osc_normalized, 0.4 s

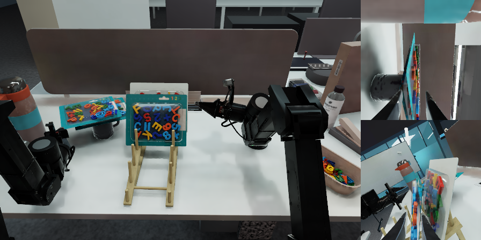R 472 -112 192, 20 97 16, 89 -11 -45, 16. L 405 314 126, 97 25 -2, 2 -1 100, 26. Camera -212 -47 581, 84 -1 -55, -1 -100 0

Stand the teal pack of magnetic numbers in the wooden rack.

[-0.123, 0.076, 0.279, 0.083, 0.267, 0.023, 0.62, 0.108, 0.031, -0.077, -0.001, -0.001, 0.009, 0.38]
